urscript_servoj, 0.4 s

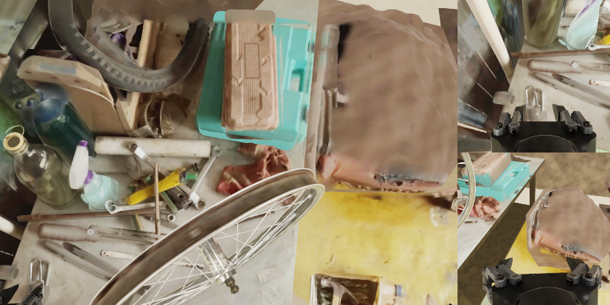R joints -117 71 72 135 23 -33 -37, 297 -343 133, 77 19 -61, 26 -97 3, 90. L joints 126 -51 -59 -139 -68 41 -33, 255 382 67, 54 12 -83, 16 -99 -3, 46. Camera 211 -10 911, 40 5 -91, 12 -99 0
servoj([-2.0381, 1.2388, 1.2504, 2.3475, 0.3941, -0.5723, -0.6488]) # right
rq_move(0) # right
servoj([2.1944, -0.8879, -1.0321, -2.4297, -1.1852, 0.7166, -0.5805]) # left
rq_move(124) # left

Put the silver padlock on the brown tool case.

servoj([2.1689, -0.8163, -0.9678, -2.3795, -1.2907, 0.6584, -0.6966]) # left
rq_move(136) # left
